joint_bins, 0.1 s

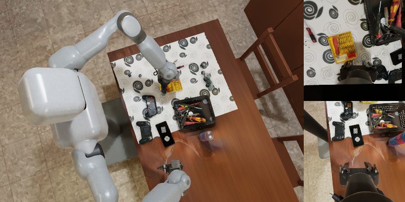R joints 94 33 -166 109 48 -7 -40, 341 -385 119, 3 20 -98, 99 -15 0, 70. L joints -38 -74 112 -81 -153 39 -19, 454 61 27, -8 -15 -99, -33 -93 17, 38. Camera 258 -273 1454, 7 21 -98, 95 -33 0

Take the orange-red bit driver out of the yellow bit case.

128 128 128 128 128 128 128 201 130 130 125 125 129 127 127 107
